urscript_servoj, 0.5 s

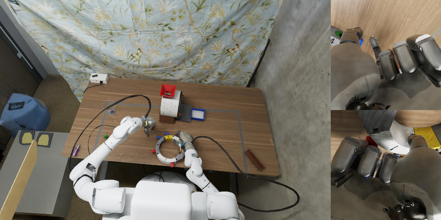R joints -65 -29 -35 -123 -45 -45 10, 486 -44 35, 19 47 -86, -93 36 -1, 21, tips -34 -156 233, -32 -188 233, -9 -152 134, 12 -153 130, 32 -157 124. L joints 37 47 31 -118 44 -1 -54, 487 133 95, -14 19 -97, 92 -33 -20, 19, tips -52 153 226, -51 181 226, -23 155 127, -2 156 126, 18 164 119. Camera -106 5 1329, 54 2 -84, 6 -100 1
servoj([-1.1388, -0.4981, -0.6155, -2.1463, -0.7778, -0.7786, 0.1659]) # right
rq_move(198) # right
set_thumb([-0.034, -0.156, 0.233]) # right
set_index([-0.032, -0.188, 0.233]) # right
set_middle([-0.009, -0.152, 0.134]) # right
set_ring([0.012, -0.153, 0.130]) # right
set_little([0.032, -0.157, 0.124]) # right
servoj([0.6381, 0.8254, 0.5491, -2.0602, 0.7653, -0.0140, -0.9497]) # left
rq_move(205) # left
set_thumb([-0.052, 0.153, 0.226]) # left
set_index([-0.051, 0.181, 0.226]) # left
set_middle([-0.023, 0.155, 0.127]) # left
set_ring([-0.002, 0.156, 0.126]) # left
set_little([0.018, 0.164, 0.119]) # left

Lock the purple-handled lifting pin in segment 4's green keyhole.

servoj([-1.1225, -0.5581, -0.5642, -2.1223, -0.7108, -0.6687, 0.1858]) # right
rq_move(255) # right
servoj([0.9135, 0.9730, 0.3384, -2.2476, 0.7835, 0.2335, -0.9095]) # left
rq_move(185) # left
set_index([-0.051, 0.183, 0.227]) # left
set_middle([-0.023, 0.155, 0.128]) # left
